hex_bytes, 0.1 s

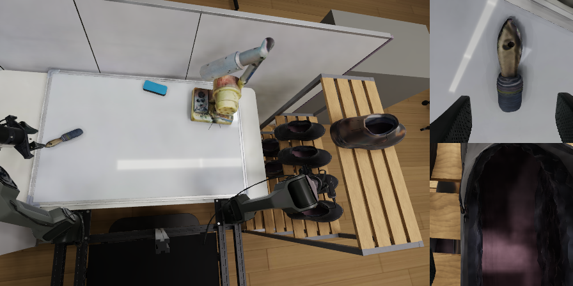R 687 967 140, 52 85 9, 16 0 -99, 93. L -444 952 269, 32 92 21, -53 -1 85, 55. Camera 1057, 23 93 30, 97 -24 0

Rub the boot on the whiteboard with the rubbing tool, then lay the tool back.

7FB7F97FB800800800113800800800800800800744
